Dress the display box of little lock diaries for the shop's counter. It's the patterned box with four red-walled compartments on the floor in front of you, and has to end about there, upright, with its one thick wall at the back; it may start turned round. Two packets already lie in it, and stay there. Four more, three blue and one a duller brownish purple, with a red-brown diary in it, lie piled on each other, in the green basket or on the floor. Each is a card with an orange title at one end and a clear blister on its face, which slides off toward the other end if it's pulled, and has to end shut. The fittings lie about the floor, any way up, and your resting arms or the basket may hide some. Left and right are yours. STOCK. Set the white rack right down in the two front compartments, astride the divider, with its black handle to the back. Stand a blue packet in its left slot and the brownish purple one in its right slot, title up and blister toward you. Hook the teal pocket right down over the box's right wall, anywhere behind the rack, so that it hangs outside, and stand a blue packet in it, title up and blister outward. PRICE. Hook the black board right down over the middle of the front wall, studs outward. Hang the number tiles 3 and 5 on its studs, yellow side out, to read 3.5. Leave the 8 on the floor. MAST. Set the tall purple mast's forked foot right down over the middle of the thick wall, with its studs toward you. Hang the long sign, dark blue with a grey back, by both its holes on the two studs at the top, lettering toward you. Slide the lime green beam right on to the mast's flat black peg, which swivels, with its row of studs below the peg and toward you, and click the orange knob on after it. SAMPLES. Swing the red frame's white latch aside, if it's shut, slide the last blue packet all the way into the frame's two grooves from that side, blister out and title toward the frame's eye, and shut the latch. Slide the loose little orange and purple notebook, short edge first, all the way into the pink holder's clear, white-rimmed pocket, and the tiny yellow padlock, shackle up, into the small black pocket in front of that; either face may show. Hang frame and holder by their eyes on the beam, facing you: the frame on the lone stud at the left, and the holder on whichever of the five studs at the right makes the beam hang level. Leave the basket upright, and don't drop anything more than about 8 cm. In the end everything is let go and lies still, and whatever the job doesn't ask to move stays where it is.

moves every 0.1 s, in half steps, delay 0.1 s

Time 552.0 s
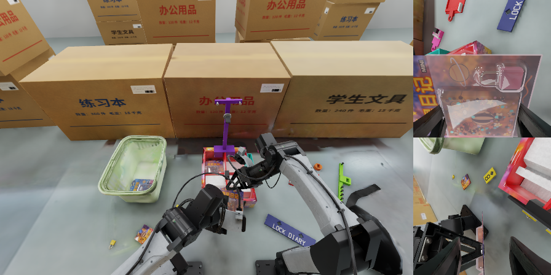C547 R519646329427567486557571541050 L519654313556574537485553416068

hold
R492506503503500500492
R484512507504500501492
R484512507
R486514503501502501493
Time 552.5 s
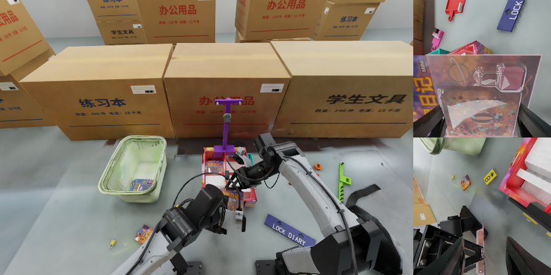C547 R518647329427567486557570543043 L519654313556574537485553416068

R487512501500502500493
R486514497
R484514499500500500492
R487514499499502499492
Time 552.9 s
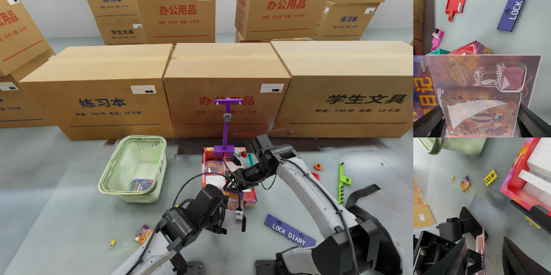C547 R516649329427567486556571543033 L519654313556574537485553416068

R489514497
R490512499
R494508500
R497504503
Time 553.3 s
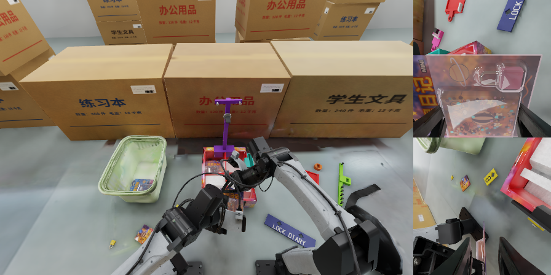C547 R514650328427567486557570542029 L519654313556574537485553416068

R499504501
R500504500
R500504500
hold
